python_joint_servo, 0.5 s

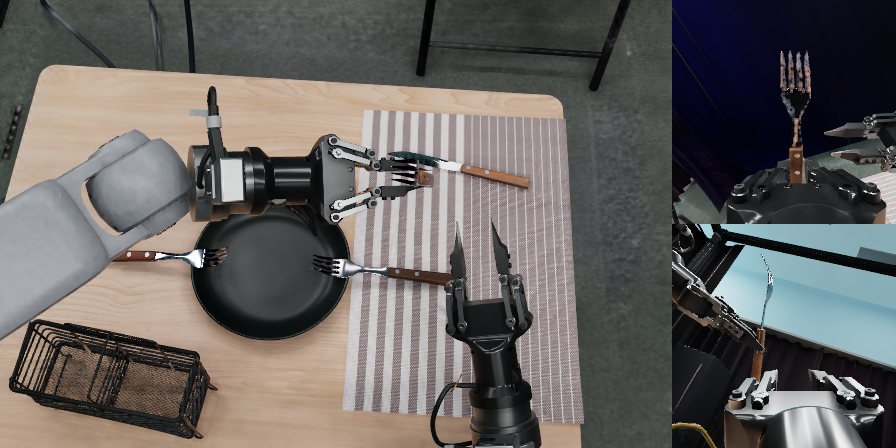R joints -46 51 -39 93 -11 22 68, 485 -90 235, 84 22 49, 3 -93 36, 35. L joints -3 -39 51 -93 -42 -14 31, 527 -27 269, 23 -94 -26, -89 -10 -44, 14. Camera 109 33 1030, 42 3 -90, 8 -100 0
right.servo_j([-0.808, 0.888, -0.675, 1.619, -0.197, 0.387, 1.185])
right.gripper.move(0.035)
left.servo_j([-0.056, -0.676, 0.884, -1.630, -0.732, -0.238, 0.538])
left.gripper.move(0.014)

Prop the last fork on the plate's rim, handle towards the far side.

right.servo_j([-0.837, 0.655, -0.580, 1.768, -0.085, 0.440, 1.071])
right.gripper.move(0.036)
left.servo_j([-0.106, -0.714, 0.892, -1.543, -0.512, -0.295, 0.572])
left.gripper.move(0.000)
